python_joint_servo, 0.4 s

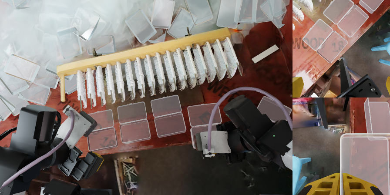R joints 42 73 37 -30 -23 -53, 156 -79 72, 2 55 -84, 98 15 12, 2. L joints -14 42 54 -80 11 20, 131 246 187, 31 -27 -91, -59 -81 3, 94. Camera -4 -4 933, 32 12 -94, 4 -99 -12
right.servo_j([0.735, 1.273, 0.644, -0.517, -0.403, -0.928])
right.gripper.move(0.002)
left.servo_j([-0.240, 0.738, 0.940, -1.392, 0.190, 0.353])
left.gripper.move(0.094)

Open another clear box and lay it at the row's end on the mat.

right.servo_j([0.681, 1.384, 0.665, -0.463, -0.351, -1.102])
right.gripper.move(0.000)
left.servo_j([-0.232, 0.739, 0.966, -1.406, 0.158, 0.356])
